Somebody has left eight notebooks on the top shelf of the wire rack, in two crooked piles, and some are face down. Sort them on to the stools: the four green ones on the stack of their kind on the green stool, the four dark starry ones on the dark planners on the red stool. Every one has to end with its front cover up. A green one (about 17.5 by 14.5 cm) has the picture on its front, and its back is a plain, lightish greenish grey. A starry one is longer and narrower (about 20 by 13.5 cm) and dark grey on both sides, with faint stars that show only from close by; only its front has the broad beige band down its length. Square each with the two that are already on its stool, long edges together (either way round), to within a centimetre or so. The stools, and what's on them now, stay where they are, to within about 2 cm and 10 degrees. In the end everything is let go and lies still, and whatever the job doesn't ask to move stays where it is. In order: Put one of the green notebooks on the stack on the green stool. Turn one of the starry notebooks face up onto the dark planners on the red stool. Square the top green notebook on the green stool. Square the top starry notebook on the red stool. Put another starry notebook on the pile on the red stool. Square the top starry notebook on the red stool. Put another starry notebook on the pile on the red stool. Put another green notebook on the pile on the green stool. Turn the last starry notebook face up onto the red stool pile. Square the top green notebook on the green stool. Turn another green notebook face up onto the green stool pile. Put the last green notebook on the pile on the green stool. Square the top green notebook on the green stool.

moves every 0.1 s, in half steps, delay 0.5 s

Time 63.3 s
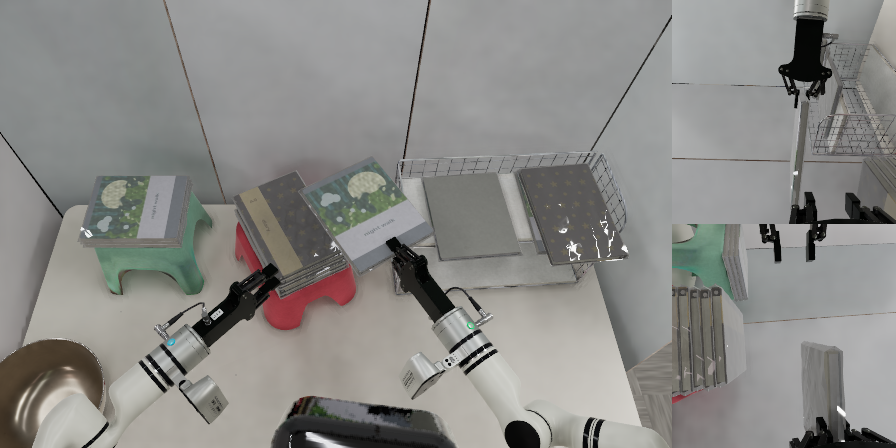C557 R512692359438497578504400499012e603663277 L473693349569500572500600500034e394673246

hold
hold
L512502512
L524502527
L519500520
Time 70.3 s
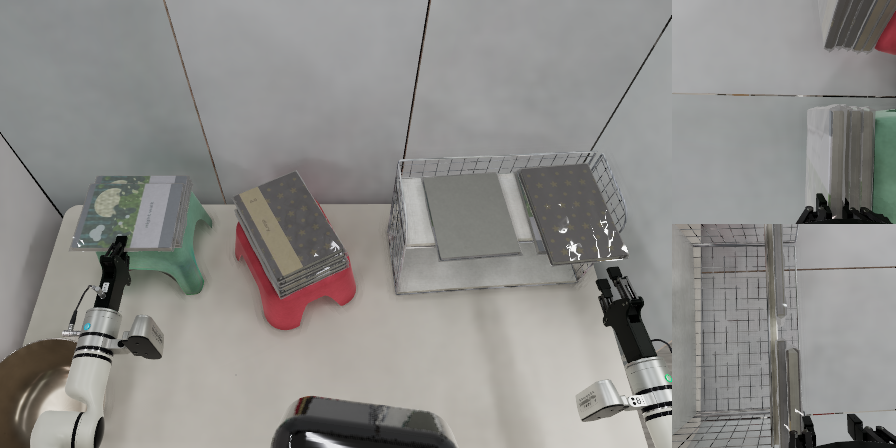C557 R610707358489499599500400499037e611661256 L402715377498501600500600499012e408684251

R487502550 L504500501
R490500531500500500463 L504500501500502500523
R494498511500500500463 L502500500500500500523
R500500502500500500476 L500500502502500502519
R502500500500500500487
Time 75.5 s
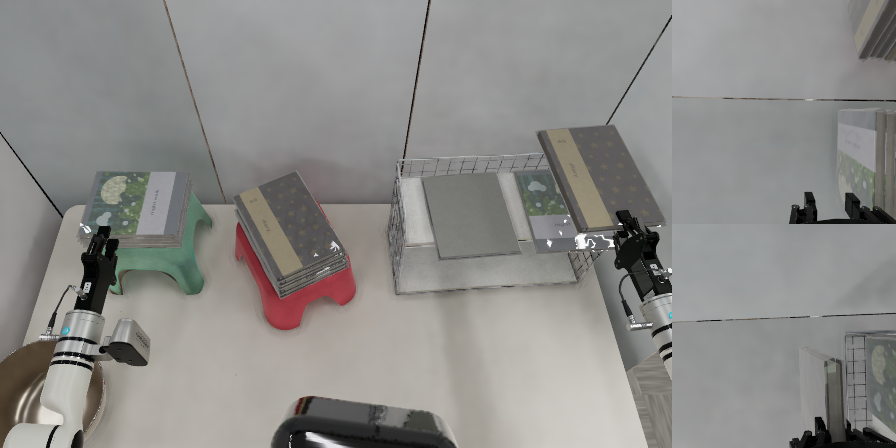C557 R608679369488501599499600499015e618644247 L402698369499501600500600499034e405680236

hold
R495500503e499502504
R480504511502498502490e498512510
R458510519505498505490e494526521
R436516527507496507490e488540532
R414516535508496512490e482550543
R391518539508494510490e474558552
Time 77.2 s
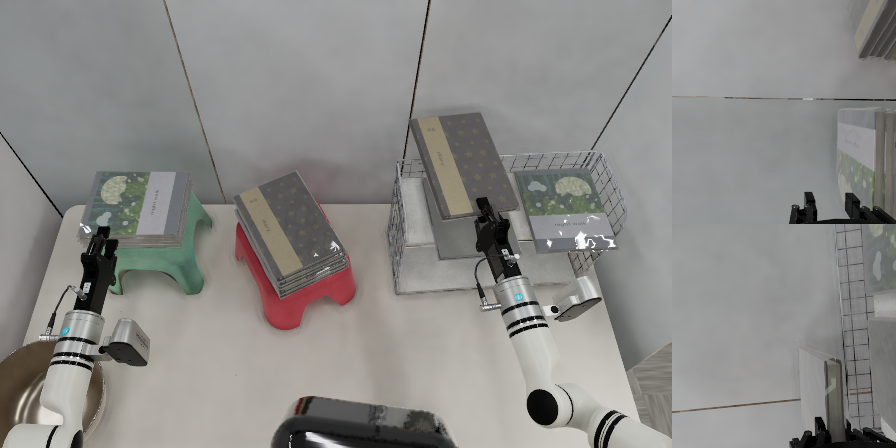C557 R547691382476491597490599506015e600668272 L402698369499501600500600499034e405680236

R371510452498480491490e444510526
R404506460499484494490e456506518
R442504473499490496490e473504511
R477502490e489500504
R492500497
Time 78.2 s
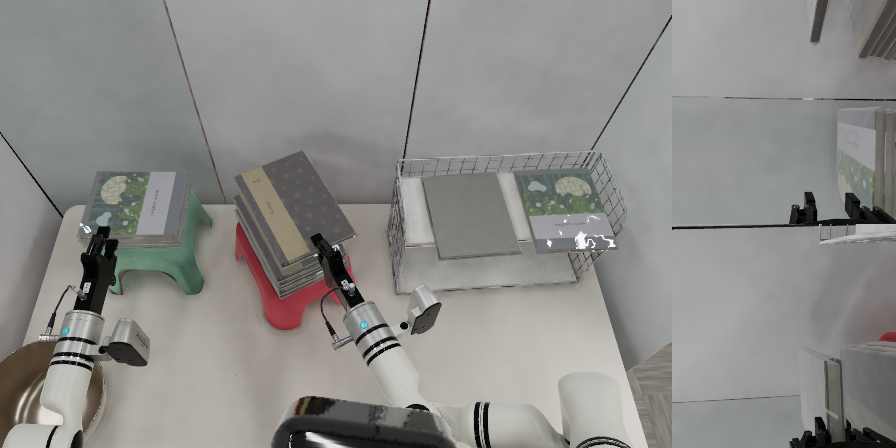C557 R489698368453501588500600499015e576676288 L402698369499501600500600499034e405680236

hold
hold
hold
R500520498 L521498494500506500500
R500540498 L543494488500514500500
R502550498 L554492485502516500500
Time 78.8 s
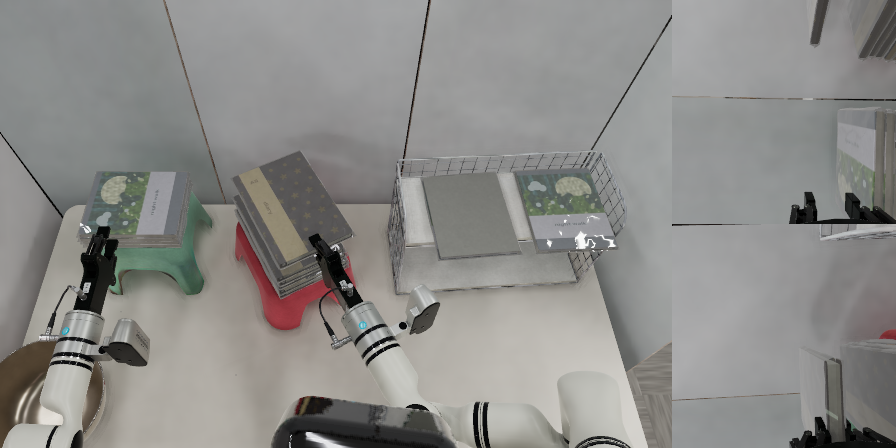C557 R488699368452501588500600499015e575677287 L403698369499501600500600499034e404679235

R502548500e482524474 L552490485502516502500
R502548500e479526472 L554492485500518500500
R503552496 L551492487500518500500
R501544496 L551494487500516502500
R500536500 L554492485502516502500
R500518500 L555492486500518500500
R498504500e495510483 L554494485500518500500
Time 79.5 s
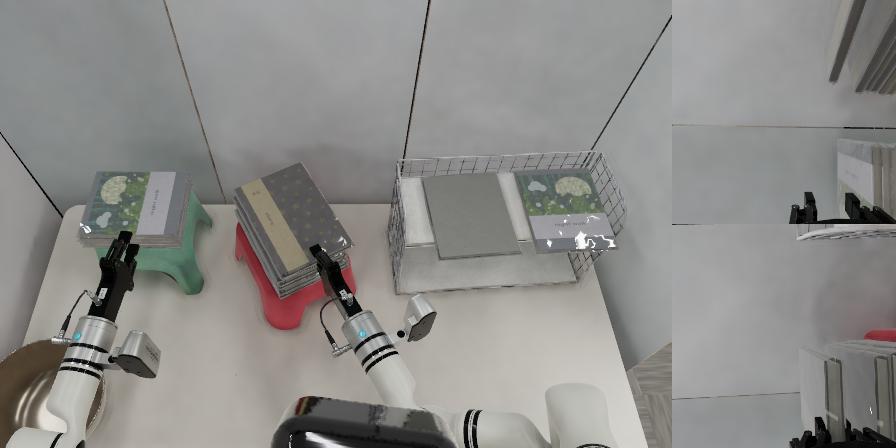C557 R489709368452501588500600499015e571680285 L415696365512500599501600500034e401677234

R500504500500500500522e499510482 L555492486502518500500
R504506499500502500522 L555494486502518500500
R504504499498502500517 L555492488502518500500
R504506501 L555492488500516502500
R513504482 L557492486500516502500
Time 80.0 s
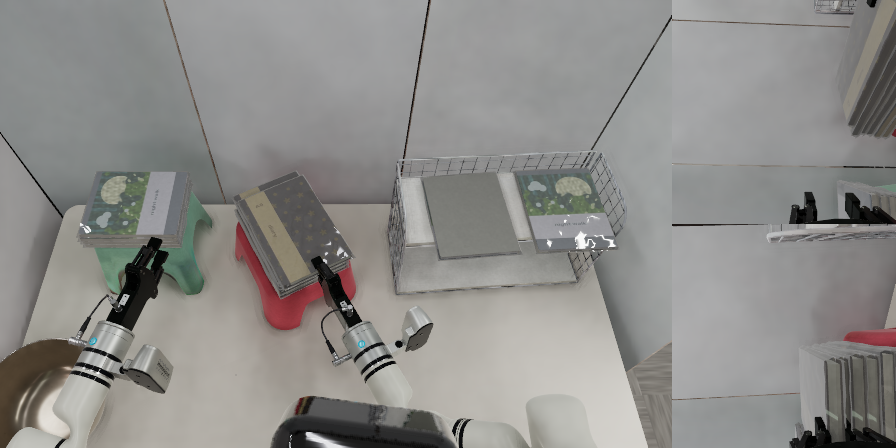C557 R488716368452501588500600500016e567683282 L429695361528501596500600499034e397673235

R523504464 L557496486502518500500
R521482463 L555496486502518500500
R516460470 L555496486500518500500
R505472497e516504479 L555496486500518500500
R496496522e491506494 L555494486502518500500
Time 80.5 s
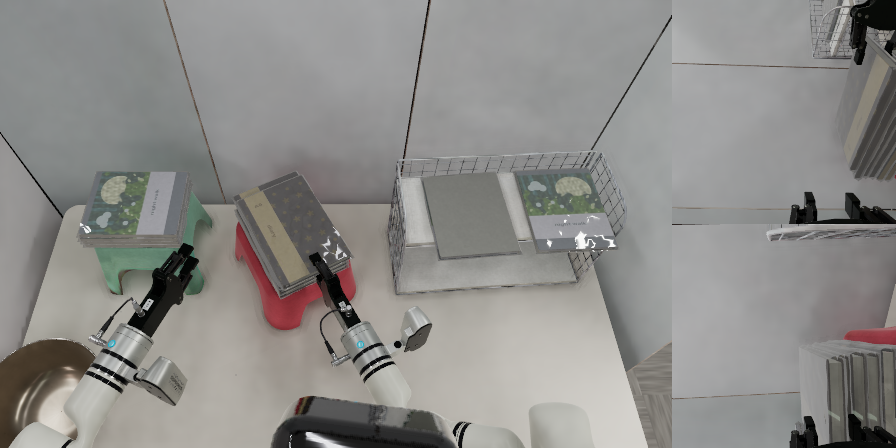C557 R489716366452501588500600499035e569684280 L442694358540501591500600499034e394671237

R485506528 L555496486502518500500
R479500527 L555498486502518500500
R478498529 L555498486500518500500
R478498529 L555498486500518500500
R490498508 L555496486502518500500
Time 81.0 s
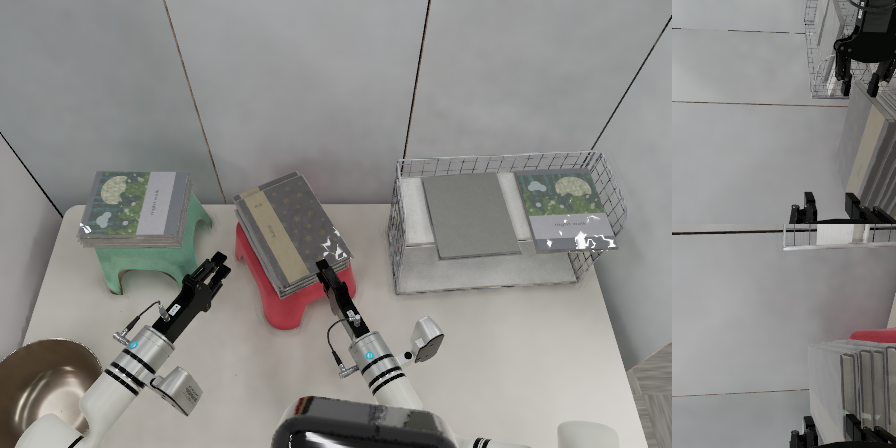C557 R492712363453501588501600499035e574684276 L455694354554500584500600500034e391669242

R502498490 L555498486502516500500
R513478472 L534498490502510500500
R523456464 L513498496
R525454464
R520474479
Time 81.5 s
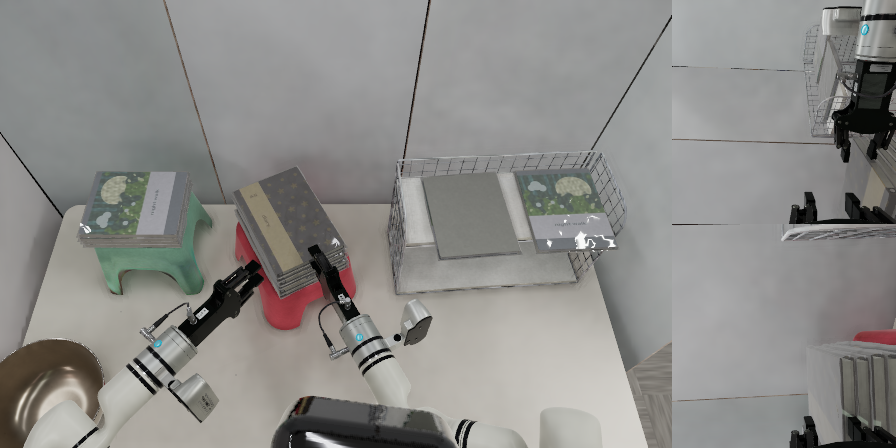C557 R488711369452501588500600499035e571684278 L469694350566500575501600500034e390669248

R515480483
R514478480
R511476482
R511482486
R510486490
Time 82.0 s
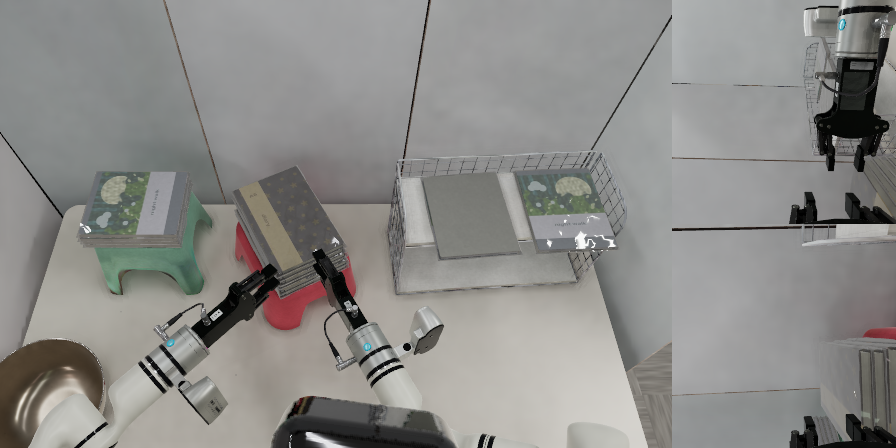C557 R491702361452501588500600499035e578684274 L473693349569499572501600501034e391669250

R510488492
R507488493
R505490493
R505492493
R505490493
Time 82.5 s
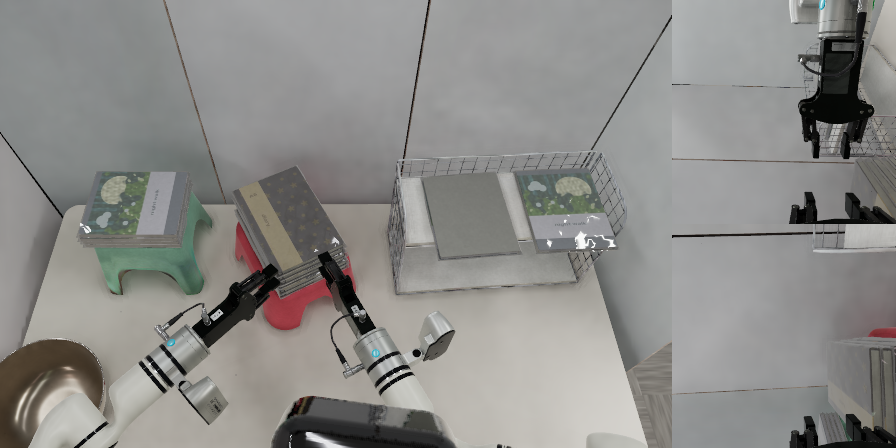C557 R493698357452501588500600499035e581683271 L473693349569499572500600501034e390669250

R505492495
R505496497
hold
hold
hold
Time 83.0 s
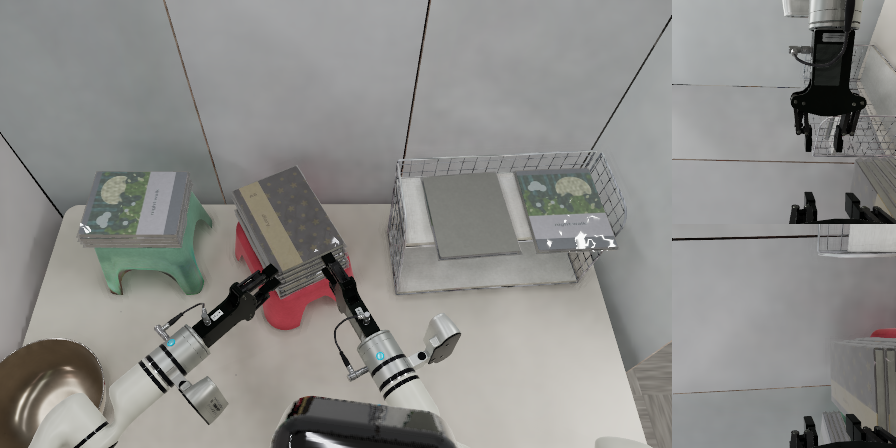C557 R494695355452501588500600499035e583683270 L473693349569499572500600501034e390669250

hold
hold
hold
R509504504500502500500e502500498
R540520515500508500500e509498494
R584540532498518500500e519494487
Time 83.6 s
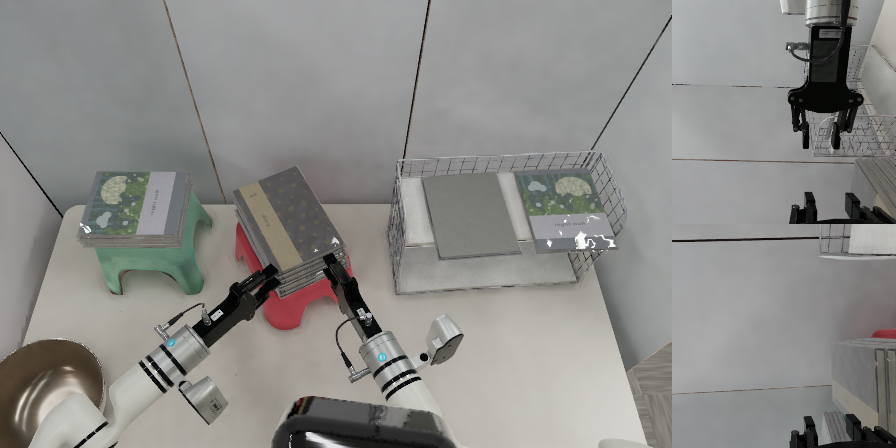C557 R495695355452501588500600499035e585683269 L473693349569499572500600501034e390669250

R623554539498526498500e526492480
R646556535500530498500e529490475
R662554528500530498500e532488471
R668548517503528496500e534484470
R664540506505524495500e532484469
R645530496505520497500e530484471
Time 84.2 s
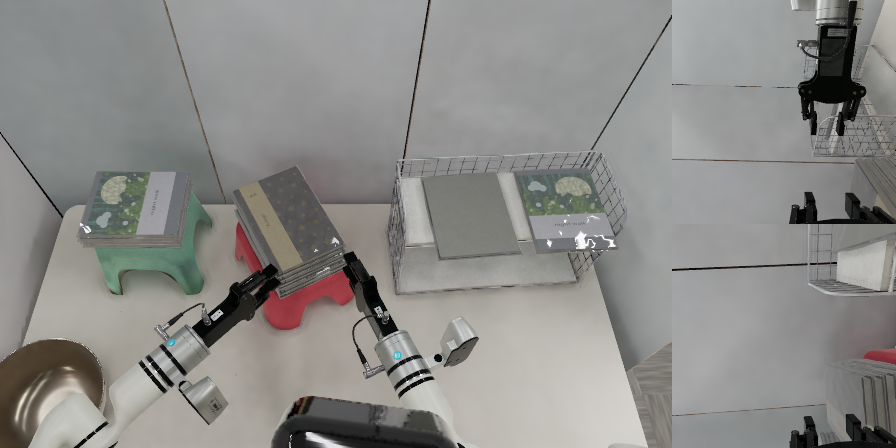C557 R510701360462502593499600498035e587681267 L473693349569499572500600501034e390669250

R622520490505516497500e525484474
R590512486503510496500e520488479
R555506490503506496500e513492486
R523502496e505496495
R504500501
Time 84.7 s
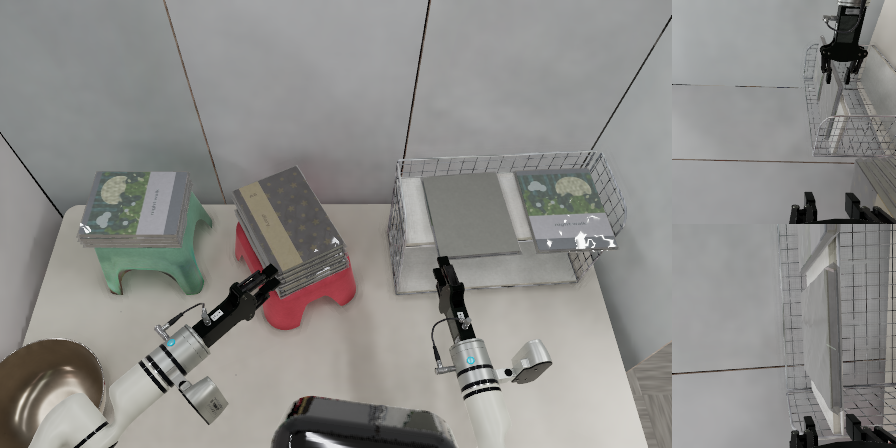C557 R550713363485500599498600500035e595678260 L473693349569499572500600501034e390669250

hold
hold
hold
R496500520
R495500538
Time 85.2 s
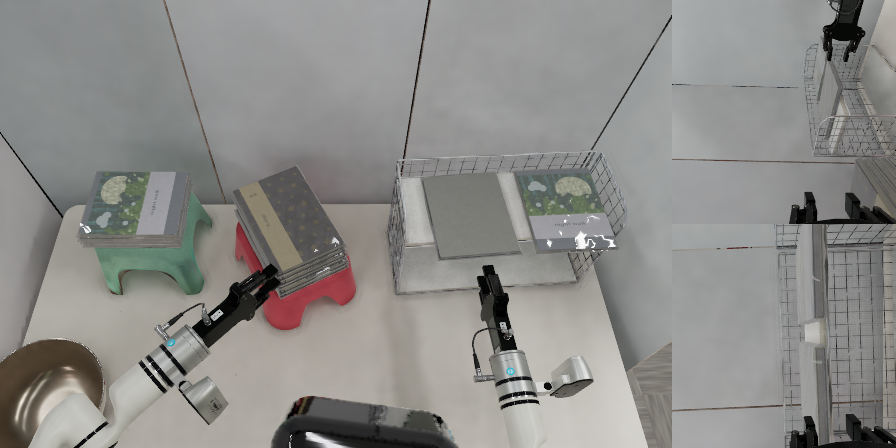C557 R563714361490498599500600502035e597677258 L473693349569499572500600501034e390669250

R491498547
R489500547
R489500547
R489500547
R493498529500498500466
R494498509500498500466
R500502500500500500479
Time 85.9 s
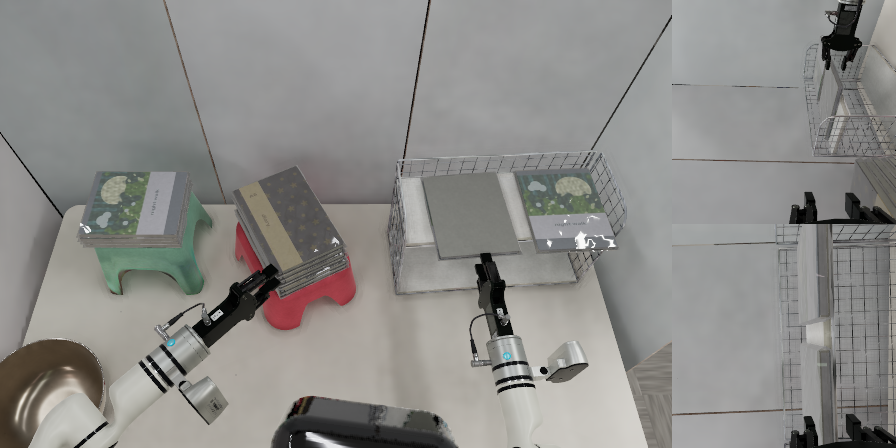C557 R562714370490498599500600502035e596677262 L473693349569499572500600501034e390669250

R500500500500500500489
R500498500500500500489
R498498500500500500489
R498470498
R501442496498500502490
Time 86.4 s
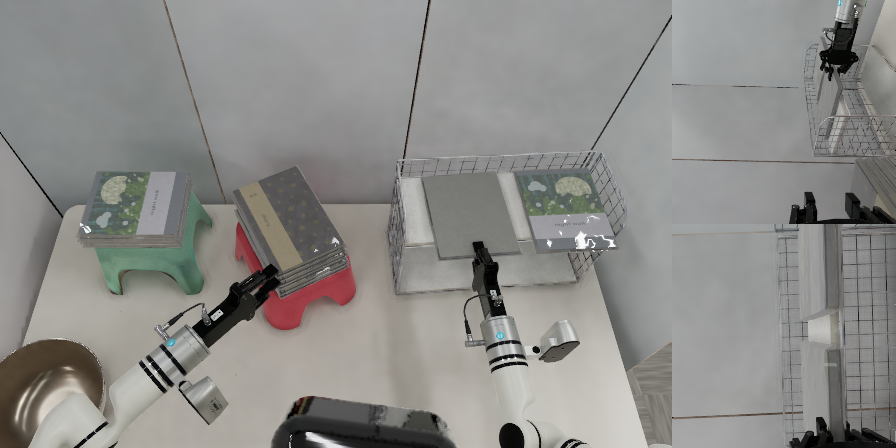C557 R561714376490498599500600502012e594677267 L473693349569499572500600501034e390669250

R505428495
R507432493498500500490
R505416493499500484490
R506396491502500468490
R504388491504500466490
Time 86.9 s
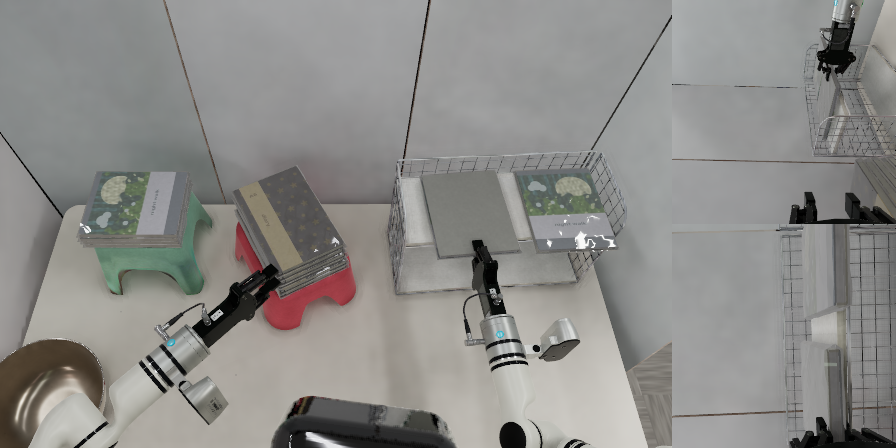C557 R560709375489499599500600501012e597675265 L473693349570499572500600501034e390669250

R504390491505500464490
R503434494508500434490
R500476500512498405490
R500498502511500396490
R501488504513500395490
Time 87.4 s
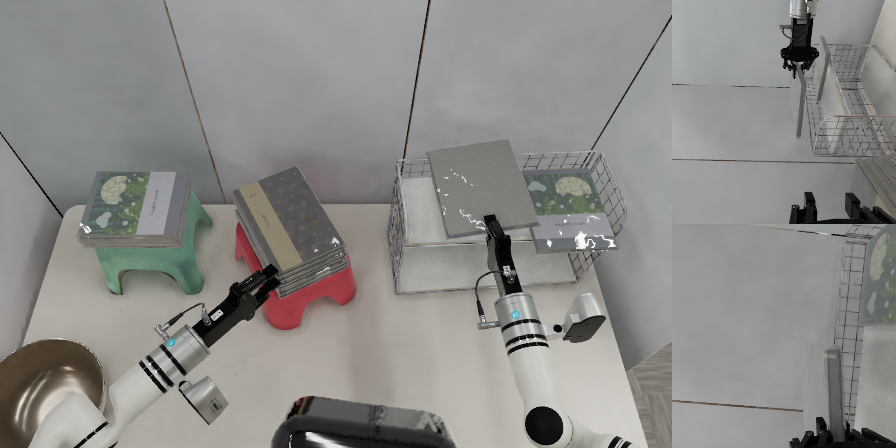C557 R561683373490501599523597502012e607664264 L473693349570499572500600501034e390669250

R502490502513500397490
R502488502513498397490
R500490502513498397490
R499490504513500397490
R499490504513500397490
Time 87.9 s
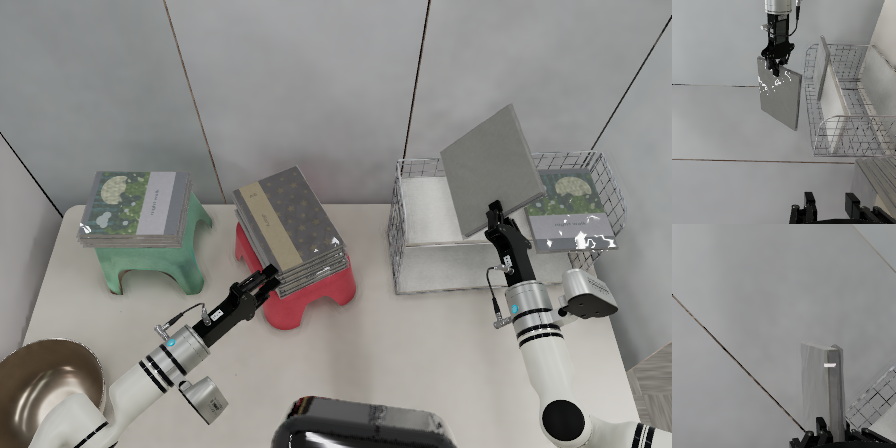C557 R561678372490501599591541509012e611654270 L473693349570499572500600501034e390669250

R499488504513500397490
R500490502513498397490e499494506
R498490502513498397490e500498498
R500498498511500396490
R500496502513500399490
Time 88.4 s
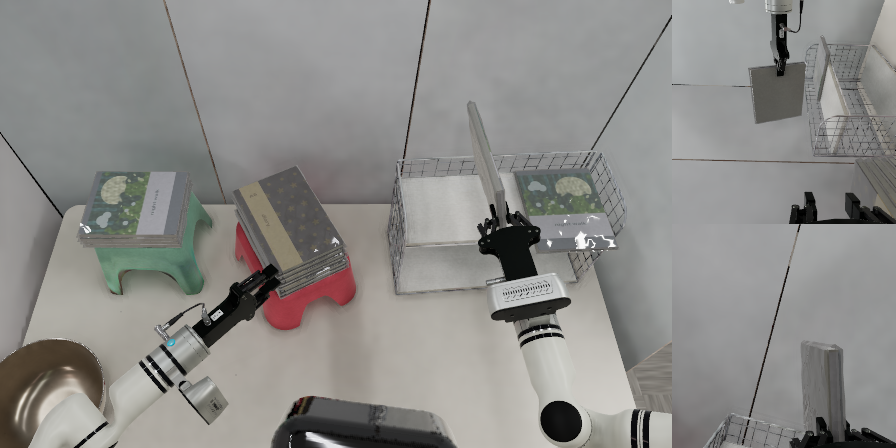C557 R561678372490501599587452510012e611649277 L473693349570499572500600501034e390669250

R497488504510498445490
R499490504504500489490e503504492
R502494502e504508489
hold
hold
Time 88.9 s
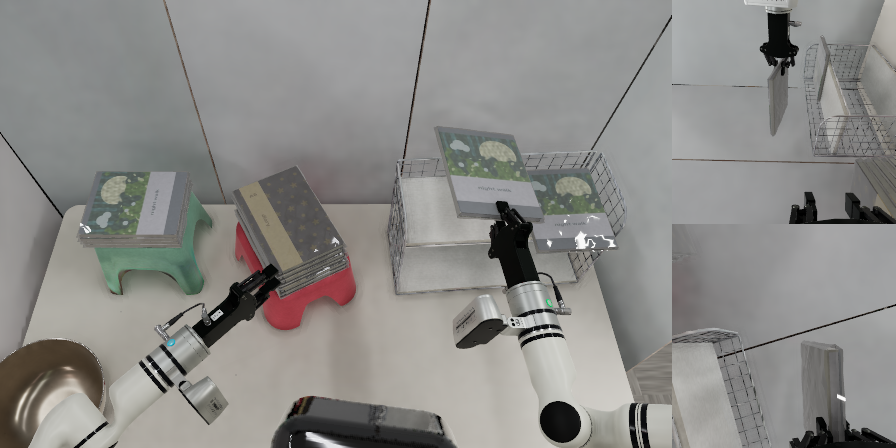C557 R560678372490501599505400502012e610646280 L473693349570499572500600501034e390669250

hold
hold
hold
hold
hold
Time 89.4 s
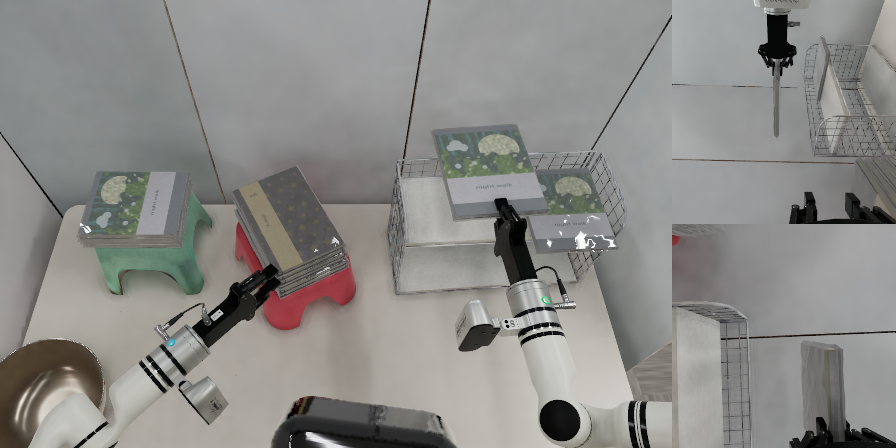C557 R561678373490500599500400500012e610646280 L473693349570499572500600501034e390669250

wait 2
R488500500500496500490e500502500
R459498501504488503490e496508501
R423496498507476507490e491518504
R390500492506464509490e487524506
R367508482507456507490e482530507
R357520470506452503490e478536508
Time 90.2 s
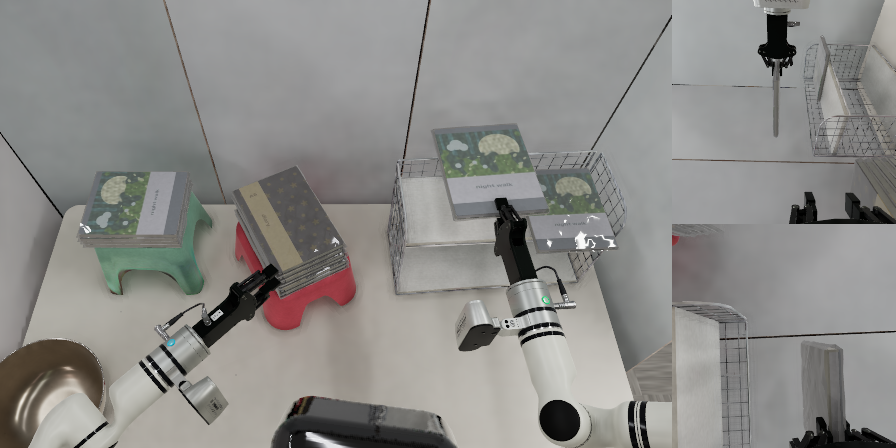C557 R558677373487499599501400499012e610648281 L473693349570499572500600501034e390669250

R357534459502452498490e476536508
R367546451499456496490e476536508
R385554448495460493490e477532506
R407554452496466491490e479526504
R436548464498476491490e483522503
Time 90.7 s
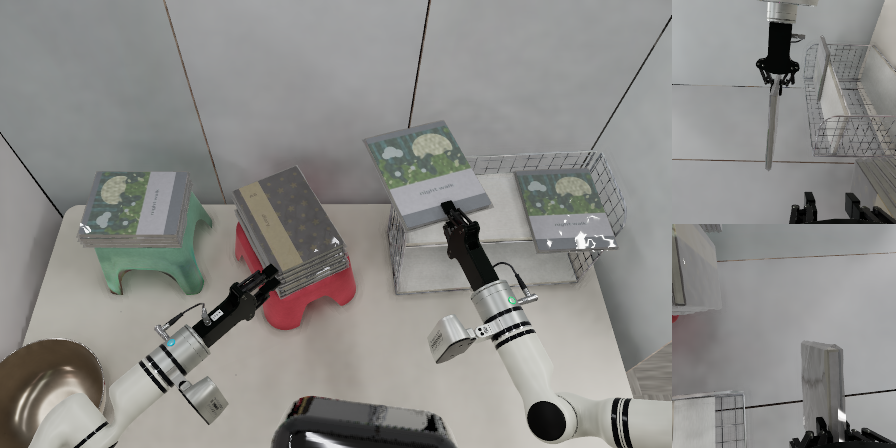C557 R532679369458493590507400495012e607653282 L473693349570499572500600501034e390669250

R461530479497486493490e489514502
R483508493e496504501
R496498499
R498498498
R498498500
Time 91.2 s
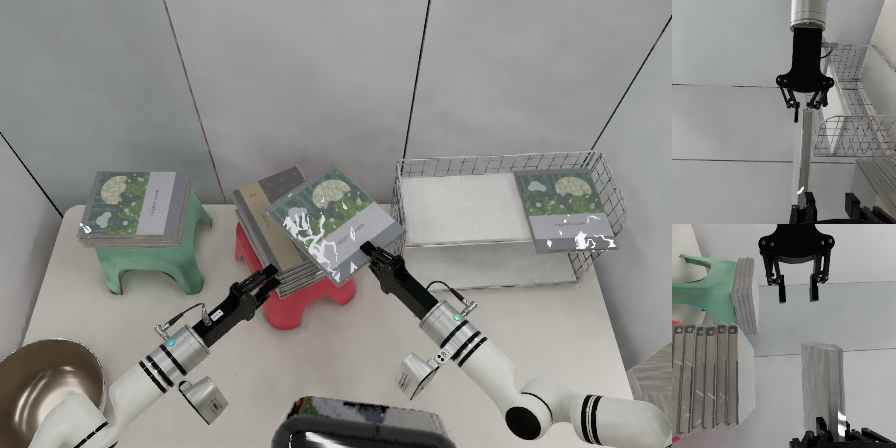C557 R506692358430499572501400500012e602660283 L473693349570499572500600501034e390669250

R498496500
hold
hold
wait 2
L510500514
L521500530
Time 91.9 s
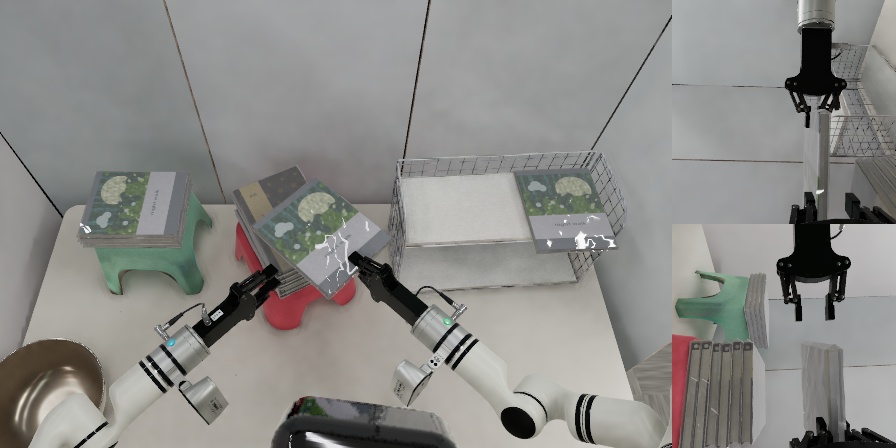C557 R504694357429501570500400501012e601661283 L473693349570499572500600501034e391669251

L526500533
Re501514484 L524498527
Re502516480 L518498522
R499510494 L510498514
L508500510
L508502512
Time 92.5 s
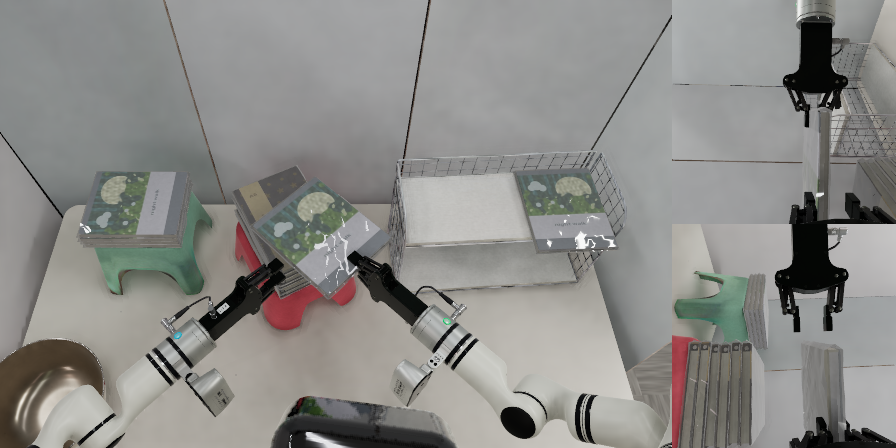C557 R504693357429501570500400501012e601661282 L477694353570499572500600501034e392670254

L510500512
L508500512
L508500512
Re500510488 L508500512
Re500510488 L506500509
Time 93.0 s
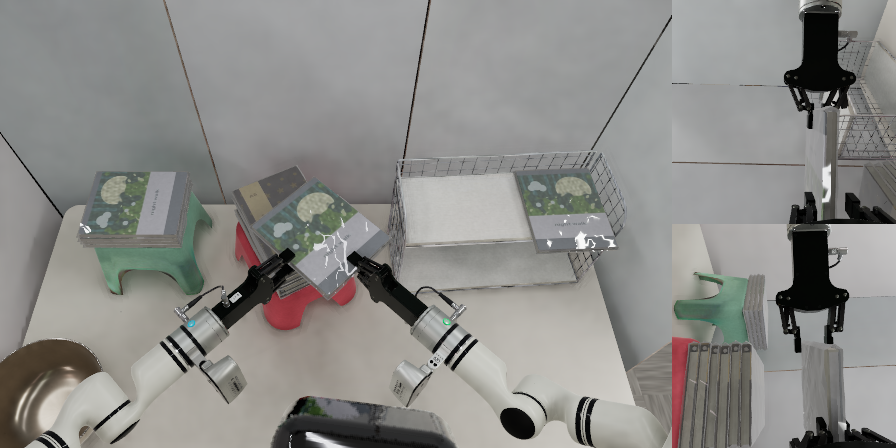C557 R503693356429500570500400500012e602662281 L480693357570499572500600501034e394672258

L503500505500500500465
L500500502500500500465
L500500502500500500479
L500500502500500500489
L500500502500500502488
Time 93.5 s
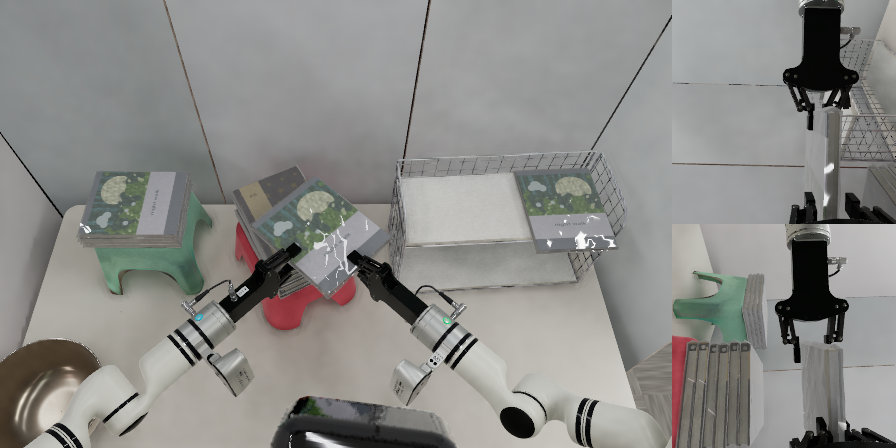C557 R503693357429500570500400500012e602663279 L482693359570499572501600501034e396673260

L500500500500500502488
R500498500500500500523
R500500500500500500523
R500500500500500500518
hold
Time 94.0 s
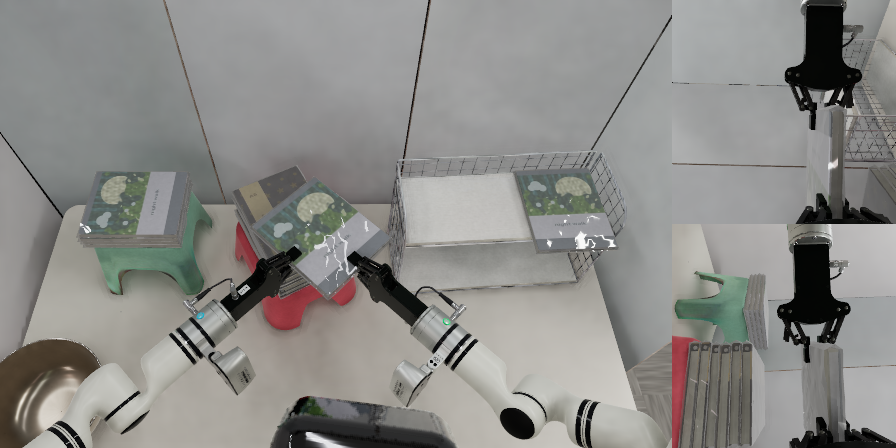C557 R503694357429501570500400501012e602664279 L482693359570499572500600500012e396673260

hold
hold
hold
hold
hold
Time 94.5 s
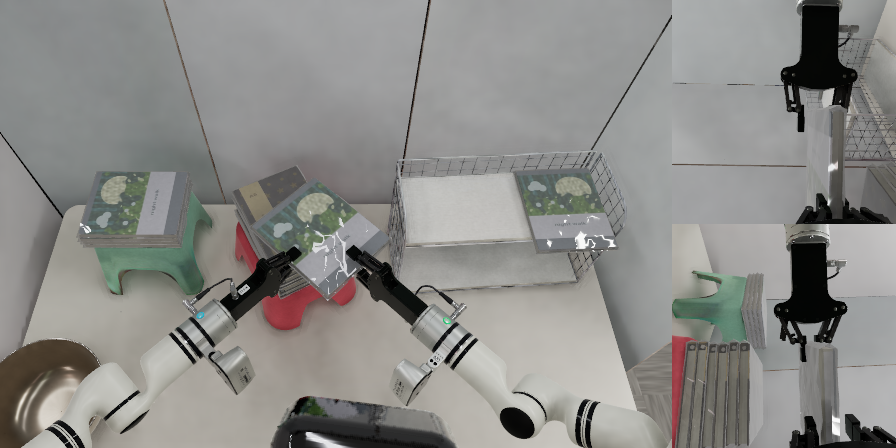C557 R504693357429500570500400500033e602664279 L482694359570500572499600500012e396674260

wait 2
L460504527500488498490e503506492
L358516586503456496490e513516476
L231538623501420496490e522528459
L147564596497402495490e529530451
L284546535497442495490e518518469
L316550495494450497490e517514473
L330536487498452500490e517514477
L387534483494470497490e507506483
L491504496
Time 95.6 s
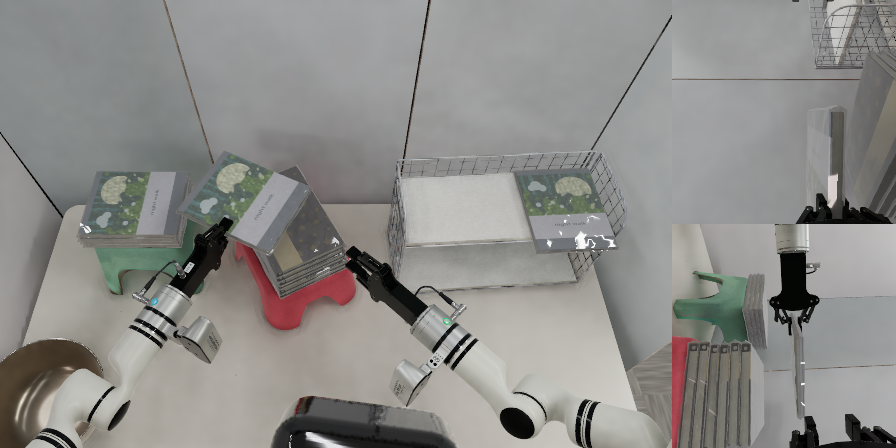C557 R503693357429500570500400500033e602664279 L428701380523499597500600502012e399677254

L504496503
hold
hold
hold
R513508506500504502500e500502498
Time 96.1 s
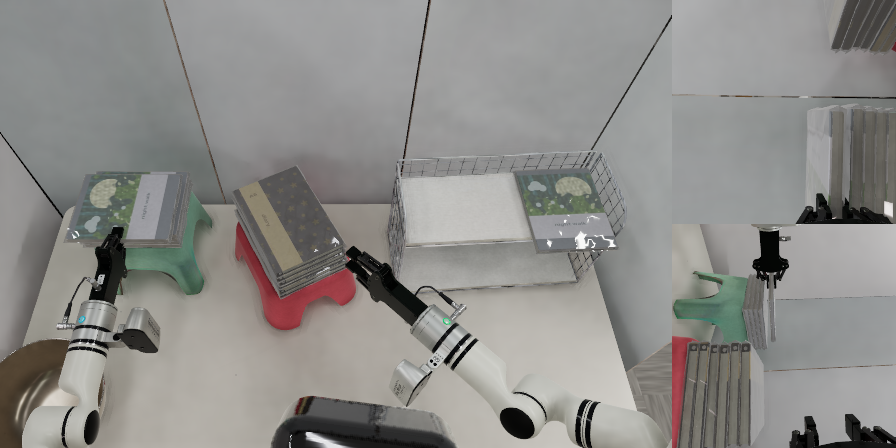C557 R503693357429500570500400500033e602664279 L402708378499501600500600499012e402680250

R550530526496514501500e501504492
R599554547489526502500e505504485
R648574558487538504500e508504479
R691582556489546502500e509506473
R722576541494548501500e510506469
R738560520500548498500e510506467
R738540497505546495500e510504467
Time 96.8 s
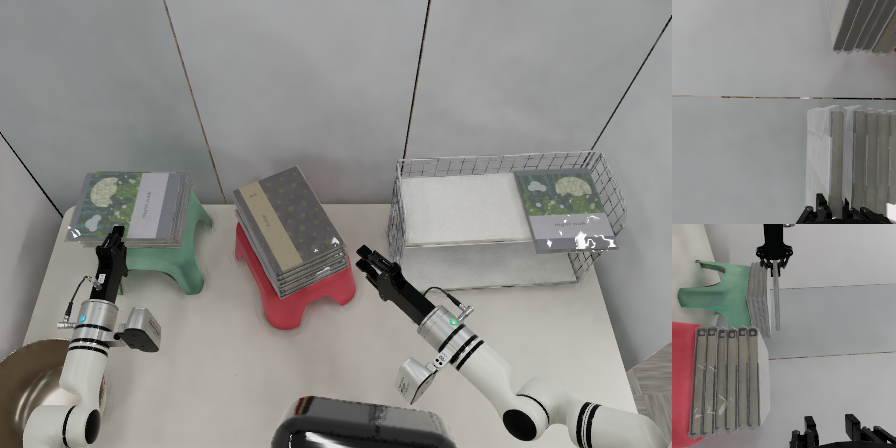C557 R518702363439503579502400506033e602665276 L402707378499501600500600499012e402680250

R721516480509540494500e510504467
R693496468512532492500e508502469
R654484461512524492500e507502473
R608480465509516494500e506500479
R561484479505510495500e504498489
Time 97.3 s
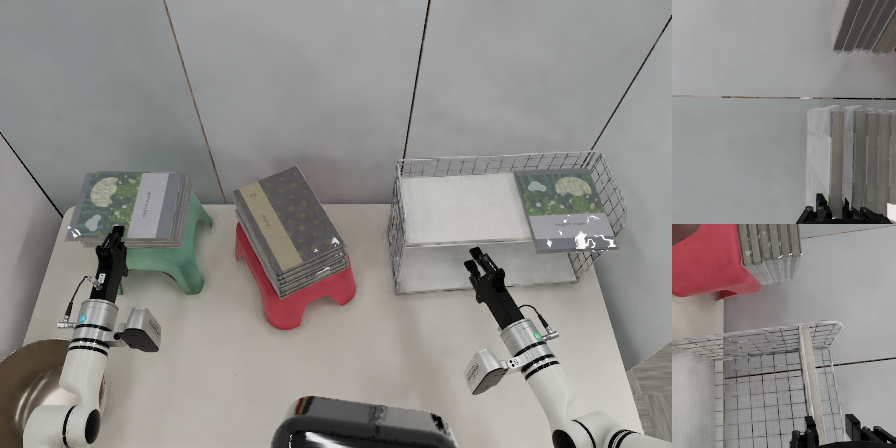C557 R576718369477505597505400506033e604666269 L402707378499500600500600500012e402680250

R524492492e503498496
R504496499
hold
hold
hold
